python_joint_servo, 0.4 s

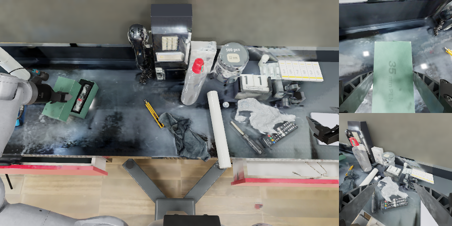R joints 4 29 18 -115 76 49 37, 357 -407 264, 78 30 -55, 37 -93 1, 82. L joints -54 -30 78 -70 -91 42 -43, 481 460 104, 38 -22 -90, -28 -95 12, 74. Camera 114 43 899, 35 0 -94, 1 -100 0
right.servo_j([0.069, 0.508, 0.306, -2.006, 1.327, 0.854, 0.651])
right.gripper.move(0.082)
left.servo_j([-0.940, -0.521, 1.362, -1.217, -1.582, 0.741, -0.745])
left.gripper.move(0.074)

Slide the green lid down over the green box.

left.servo_j([-0.821, -0.624, 1.310, -1.217, -1.734, 0.723, -0.641])
left.gripper.move(0.059)
